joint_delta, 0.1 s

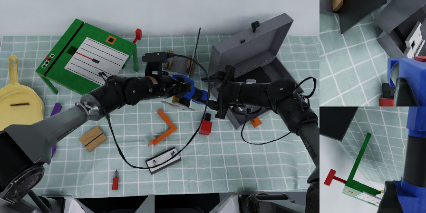R joints 0 81 -47 61 47 56, 316 -152 181, 39 64 -66, -92 21 -34, 54. L joints -44 102 -74 -36 22 -6, 327 -84 191, 37 -66 -66, -32 -75 57, 38. Camera 0 2 847, 37 -3 -93, -1 -100 3

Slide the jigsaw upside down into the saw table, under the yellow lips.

R501498501498503498499 L505498502494505508462
